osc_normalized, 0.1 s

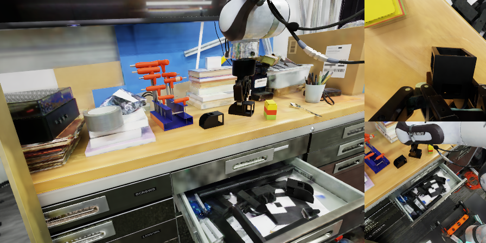R 636 14 404, 0 0 -100, -66 75 0, 46. Camera 89 381 598, 91 -23 -35, -27 -96 -8

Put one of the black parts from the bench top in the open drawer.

[0.001, -0.001, -0.005, 0.000, 0.000, 0.000, 0.88]
